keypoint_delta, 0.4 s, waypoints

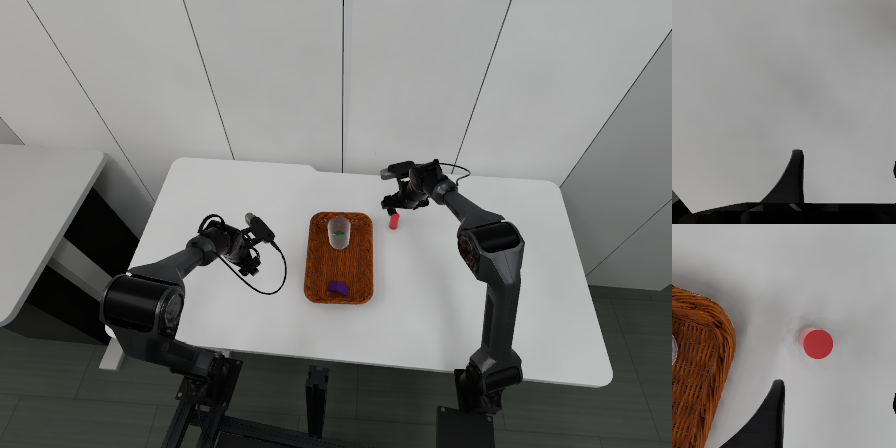R 175 881 635, -7 96 25, 96 0 27, 67. L -256 866 471, -5 95 29, 67 25 -70, 66. Camera 1012, -1 83 55, 100 2 0

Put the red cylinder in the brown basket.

R500500500505500501496500499 L500495504503501500498497506
